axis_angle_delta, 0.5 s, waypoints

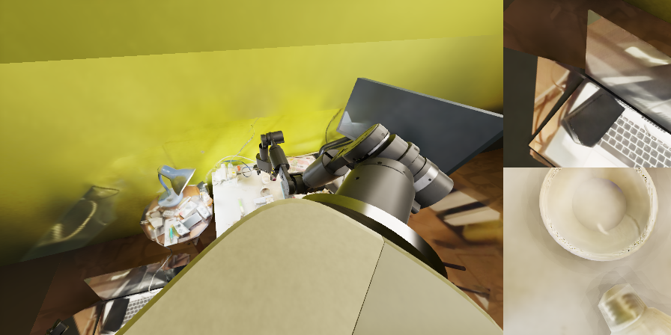R 507 -640 54, 4 -20 -98, -98 -21 0, 78. L 596 409 98, 74 1 -68, 1 -100 0, 78. Base. Head -49 46. Camera 98 -46 876, 46 -52 -72, -75 -67 0

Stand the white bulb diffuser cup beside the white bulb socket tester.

right position: -0.2 -0.4 -2.9; rotation: 0.30 0.95 0.10 0.4
left position: 0.0 0.0 0.0; rotation: 0.10 -0.16 -0.98 0.1
base: 0.0 0.0 0.0
